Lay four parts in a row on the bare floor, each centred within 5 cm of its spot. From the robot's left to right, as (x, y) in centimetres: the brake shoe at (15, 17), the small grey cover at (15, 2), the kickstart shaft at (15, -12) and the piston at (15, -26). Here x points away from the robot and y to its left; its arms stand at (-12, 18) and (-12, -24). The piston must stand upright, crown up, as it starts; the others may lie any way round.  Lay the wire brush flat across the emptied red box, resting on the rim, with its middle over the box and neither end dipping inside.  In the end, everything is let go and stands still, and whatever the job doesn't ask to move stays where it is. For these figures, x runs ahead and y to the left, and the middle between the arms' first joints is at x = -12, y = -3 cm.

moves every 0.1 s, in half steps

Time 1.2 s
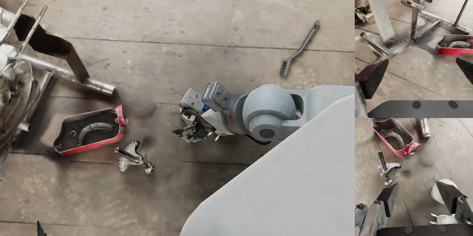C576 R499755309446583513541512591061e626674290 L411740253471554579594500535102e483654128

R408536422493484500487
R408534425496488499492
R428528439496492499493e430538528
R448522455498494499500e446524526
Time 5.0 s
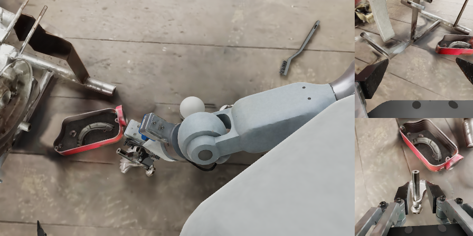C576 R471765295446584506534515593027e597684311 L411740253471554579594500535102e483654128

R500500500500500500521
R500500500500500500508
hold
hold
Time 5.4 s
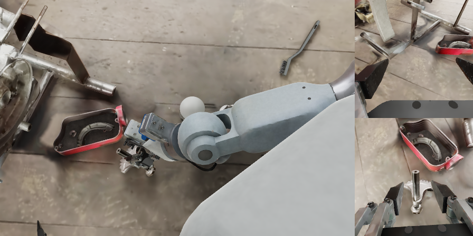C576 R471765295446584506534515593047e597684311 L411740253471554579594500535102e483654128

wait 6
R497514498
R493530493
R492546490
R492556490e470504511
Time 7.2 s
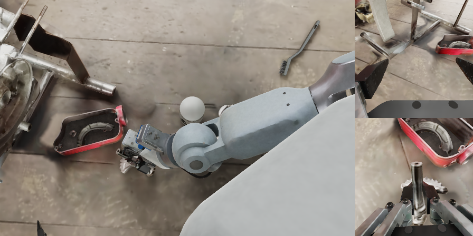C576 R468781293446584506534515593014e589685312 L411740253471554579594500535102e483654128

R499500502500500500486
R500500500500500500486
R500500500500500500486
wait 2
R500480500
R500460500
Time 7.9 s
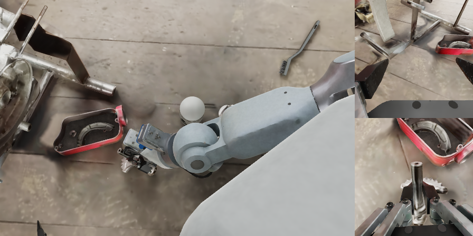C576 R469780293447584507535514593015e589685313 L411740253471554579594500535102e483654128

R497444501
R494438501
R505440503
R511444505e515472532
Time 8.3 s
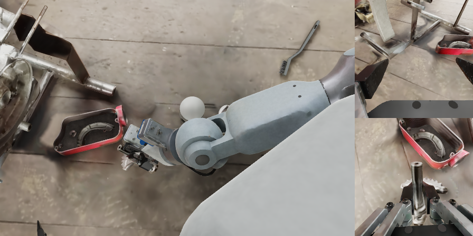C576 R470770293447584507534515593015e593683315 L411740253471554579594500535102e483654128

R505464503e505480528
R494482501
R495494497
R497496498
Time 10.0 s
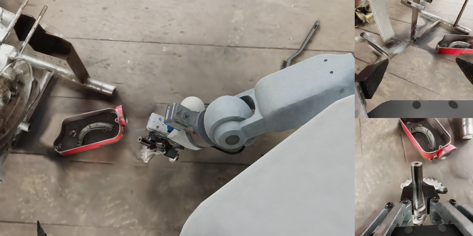C576 R485765298445583497519516597015e605668325 L411740253471554579594500535102e483654128

R598518533503446499490e545402555
R580540533502446497490
R560556529502452497490
R530554520501472498490
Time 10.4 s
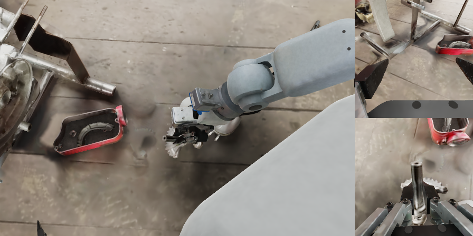C576 R498771302448583479484515598015e608656333 L411740253471554579594500535102e483654128

R514550515502492497490
R503538502
R504532498
R506522499498500499534
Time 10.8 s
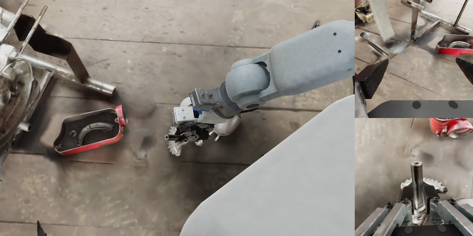C576 R499779304450584478481514597017e605658333 L411740253471554579594500535102e483654128

R504510498498500499534
R506506499501500498528
R506506499501500498510
R506506499
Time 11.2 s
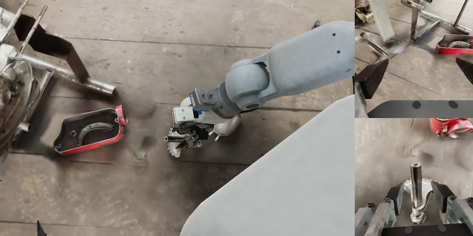C576 R499779305450583478481514597047e605659333 L411740253471554579594500535102e483654128

R507506497
R507504497
R504504498
hold
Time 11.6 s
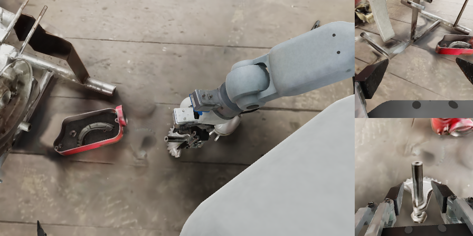C576 R500780304450584478481514597047e605658333 L411740253471554579594500535102e483654128

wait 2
R502482501
R500462500
R496428502
R491404503501498503500
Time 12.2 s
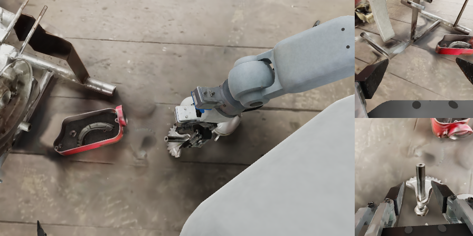C576 R501771304452585478481515597047e609654334 L411740253471554579594500535102e483654128

R507390512504482501507
R522386517507468500508
R549414541514460500514
R574444551514454500510
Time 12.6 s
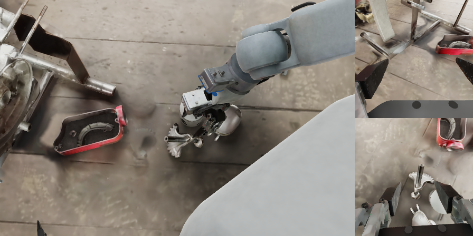C576 R509753309459587472457509590059e615640337 L411740253471554579594500535102e483654128

R587480557514454500515
R585504560516454501511
R587536557516454501515
R587556557515454503510e511502491
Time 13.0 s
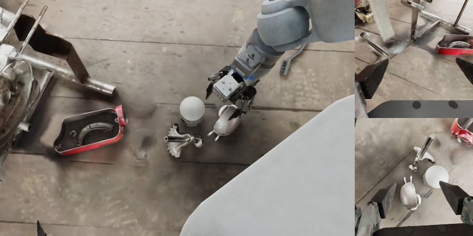C576 R526756320468589469427498569075e620633336 L411740253471554579594500535102e483654128

R582572551511464502511e503516492
R572582544507476500507
R551570532504484501505
R537556520503492499500
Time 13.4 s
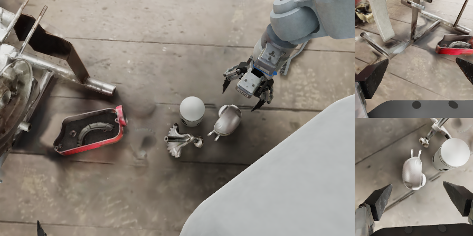C576 R538768327472590468417494555084e619636335 L411740253471554579594500535102e483654128

R520530514
R508510503
hold
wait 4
R493518493
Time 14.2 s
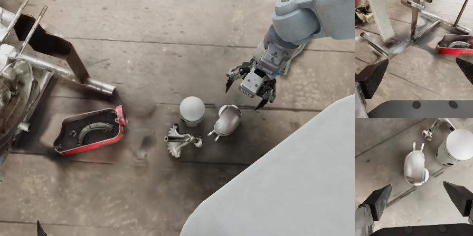C576 R540773329472591468416493554085e618638336 L411740253471554579594500535102e483654128

R489538485
R486562474
R486576471
R489568473
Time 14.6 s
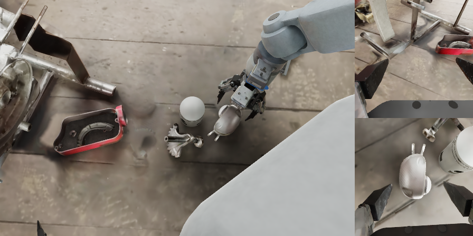C576 R535785324472590468416493554085e612646337 L411740253471554579594500535102e483654128

R494554481
R497540491
R497532491
R501518496500498500460
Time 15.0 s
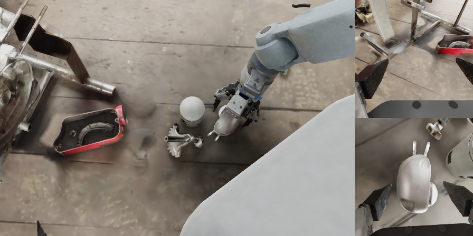C576 R534792321472591468416493554080e607651336 L411740253471554579594500535102e483654128

R503508499500498500460
R503502502500500500460
R502502501501500498460e505506493
R502502501501500498460
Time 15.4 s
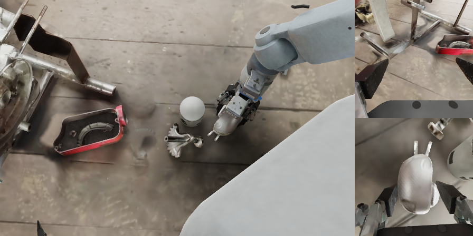C576 R534792321472591468416493553062e607652336 L411740253471554579594500535102e483654128

R502502501500502500460
R504502501
R504502501
R504502501
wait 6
R505482503
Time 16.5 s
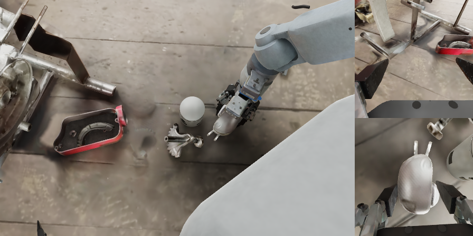C576 R534792321472591468416493554062e608652336 L411740253471554579594500535102e483654128

R508464506
R503448509
R494444508
R490444508
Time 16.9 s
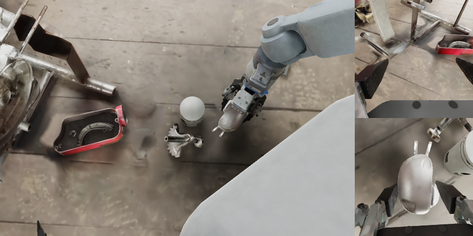C576 R537784322473591468416494554062e613646336 L411740253471554579594500535102e483654128

R488444507
R489462505
R491484503
R493494500
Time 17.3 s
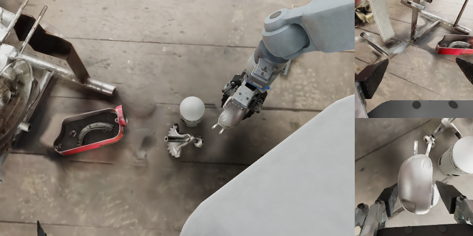C576 R536778323473591468416494554062e615643336 L411740253471554579594500535102e483654128

R494496501
R494496501
R494496501
R494496501
R497498501
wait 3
R496498481
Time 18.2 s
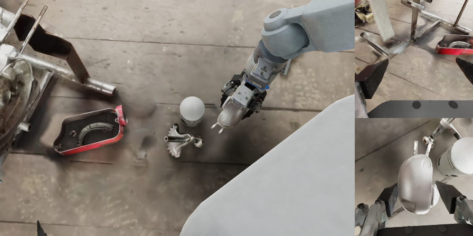C576 R535778323472591468416493554062e615643336 L411740253471554579594500535102e483654128

R495496461
R492494419498502499490
R492494391
R480492366497504501490
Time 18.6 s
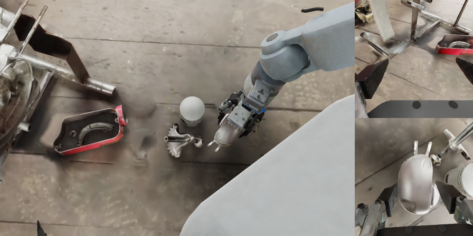C576 R533777308472591470418493556062e616644334 L411740253471554579594500535102e483654128

R470490363497506501490
R451488362497508501490
R436488374497512501490e480566476
R410490402496514502490e464578475
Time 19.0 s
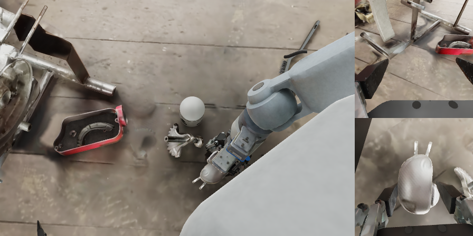C576 R524775286470591472422493562062e614652332 L411740253471554579594500535102e483654128

R389492432496516502490
R373494481499516502490
R372500510500512500490
R371516533502510501490
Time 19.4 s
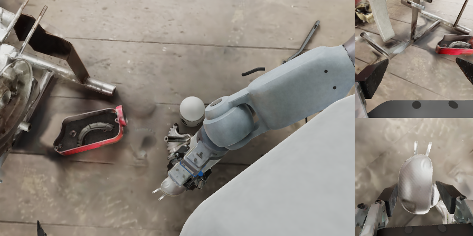C576 R496774279466590473429494570062e597668329 L411740253471554579594500535102e483654128

R373526537502510501490
R405550532503510499490
R430566525503508499490
R471564514501506498490
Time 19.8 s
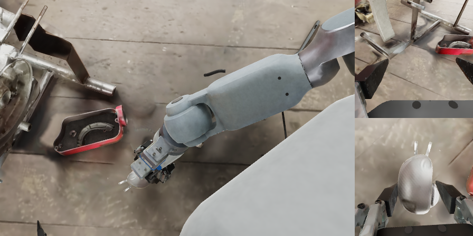C576 R478783284464590476433493574062e582676327 L411740253471554579594500535102e483654128

R494554505
R506544502
R504536498
R504522498501500498523
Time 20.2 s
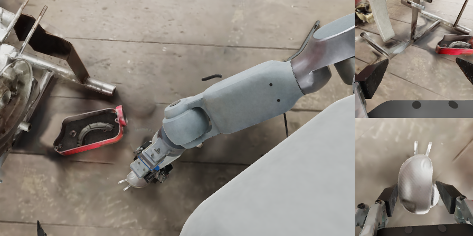C576 R477791285464590477434493575062e580679324 L411740253471554579594500535102e483654128

R504510498501500498523
R502504497500500500520
R504504498500500500507
R504504498
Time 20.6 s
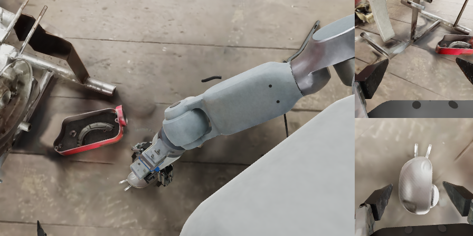C576 R477791284464590477434493575083e580679324 L411740253471554579594500535102e483654128

hold
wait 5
R500482500
R500462500
R494436505499502502500
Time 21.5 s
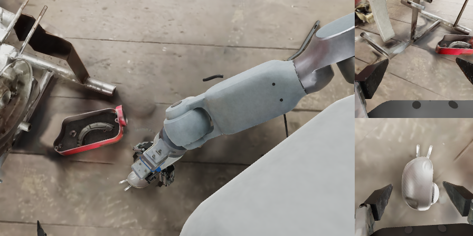C576 R478787284465591477434494575083e581678325 L411740253471554579594500535102e483654128

R488420511498506503500
R468426543494518505485
R451438571492526509485
R440460602494526508481
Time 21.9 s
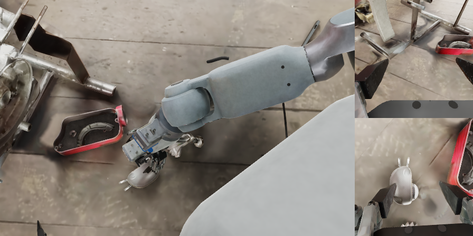C576 R472775293458588477445495583069e584675327 L411740253471554579594500535102e483654128

R437476610494522508488
R436488611497520508488
R440494609498518506492
R452496584498512503493
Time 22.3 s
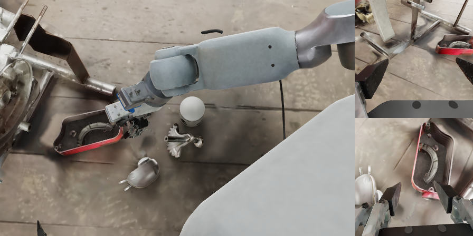C576 R461773313452585481456495590055e580675329 L411740253471554579594500535102e483654128

R464498567499508502500
R479498534
R493498514
R497496501
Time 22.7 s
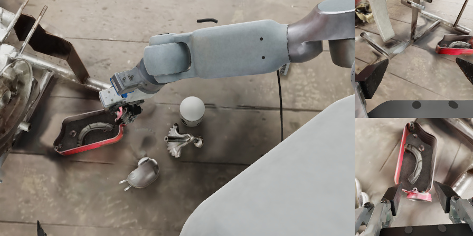C576 R458773320451585482458495591053e577674330 L411740253471554579594500535102e483654128

R497496501
R497496501
R497496501
R497496501
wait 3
R488516492
R480534486
R474554482
R474568482
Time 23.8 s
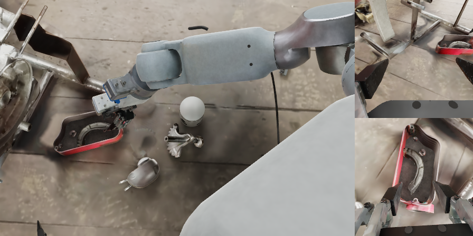C576 R452777317450584481458495591053e572677328 L411740253471554579594500535102e483654128

R479560485
R486548493
R492538497
R493530495
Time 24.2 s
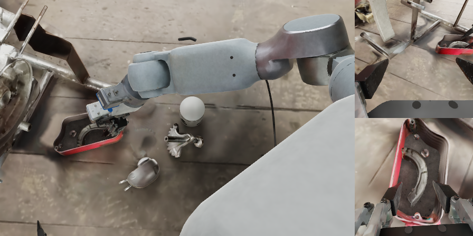C576 R448786315450585481458496591053e564680324 L411740253471554579594500535102e483654128

R495526497501502498490
R495524497501502498490
R499516494500500500460
R502510497500500500460
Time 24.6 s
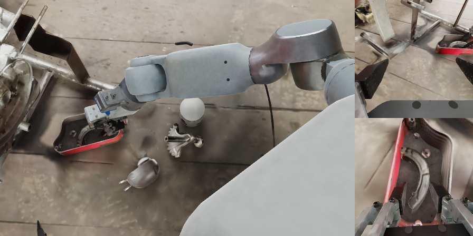C576 R446789314450585482459496591038e561681322 L411740253471554579594500535102e483654128

R504508501501500498463
R504508501501500498463
R507508500501500498463
R507508500
R507508500
R507506500
R507506500
R506506499
R506506499
R506506499
R506506499
R507506500
R507506500
R506482499
R506456499
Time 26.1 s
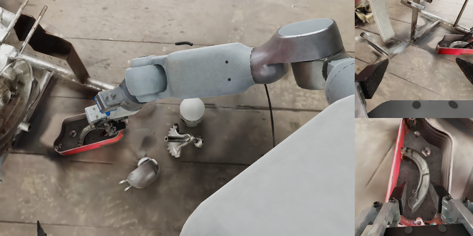C576 R447788314451586483459496591038e563681323 L411740253471554579594500535102e483654128

R498434496
R487422494
R487422484
R490428476
